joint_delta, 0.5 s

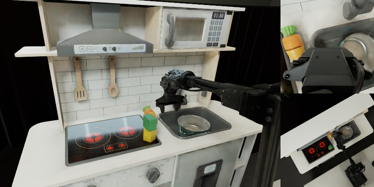R joints -2 8 1 -17 59 20, 389 -53 56, 37 -26 -89, -30 -94 15, 40. Camera -99 290 356, 84 -39 -39, -41 -91 3

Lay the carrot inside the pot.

R523510472622486368511
